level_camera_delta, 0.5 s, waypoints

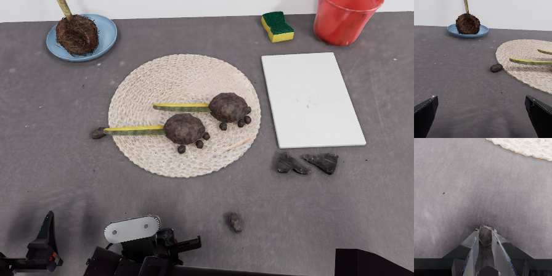R -104 587 155, -14 74 65, 98 -1 21, 13. L -303 489 152, 2 24 97, 100 -6 -1, 92. Camera 602, 0 84 54, 100 0 0

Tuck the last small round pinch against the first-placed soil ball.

R500475500499500500494 L500500500
